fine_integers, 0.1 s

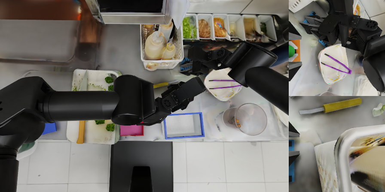R 524 -210 28, 7 53 -85, 99 -13 1, 25. L 391 -180 160, 39 -65 -65, -86 -51 0, 40. Camera 293 -6 707, 14 -1 -99, 0 -100 1
52375,-20950,2799,-20380,-17898,-5948,2478,39089,-17980,16039,22031,-12477,10155,3996

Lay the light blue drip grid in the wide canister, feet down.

52391,-20856,2405,-20346,-17921,-5947,2540,39143,-18076,15672,22031,-12478,10149,3525
